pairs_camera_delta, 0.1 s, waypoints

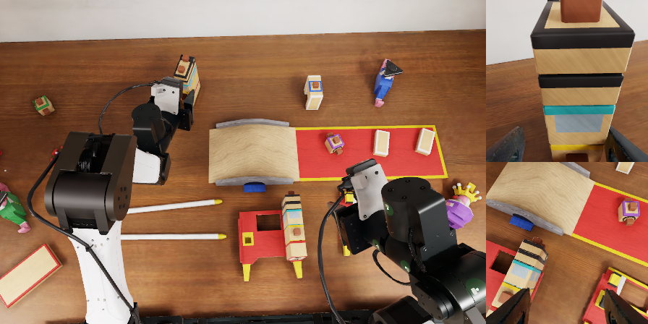R 180 71 607, -27 -28 92, 91 -38 15, 50. L -153 -174 858, 24 -79 57, 97 23 -8, 54. Camera 793, 0 -36 -93

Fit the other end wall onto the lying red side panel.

R: position x=+0 y=+0 z=-1 rotation rx=-0.1 ry=+0.0 rz=-0.2 grip=+1 | L: position x=+6 y=-3 z=+7 rotation rx=-1.3 ry=-0.1 rz=+0.1 grip=+1
